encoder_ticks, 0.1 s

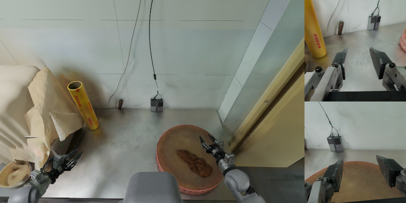R joints -130 30 108 139 90 -26 9, 449 -319 287, 94 23 -26, 24 -97 1, 58. L joints 137 -46 -120 -123 -77 24 41, 341 427 286, 88 -38 -28, -39 -92 2, 37. Camera -65 -1 1121, 70 1 -72, 2 -100 0
572,2389,3280,3634,3070,1755,2156,58,3608,1520,680,650,1172,2316,2519,37

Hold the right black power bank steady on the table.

557,2258,3212,3613,3082,1830,2269,57,3606,1616,722,617,1144,2316,2401,19
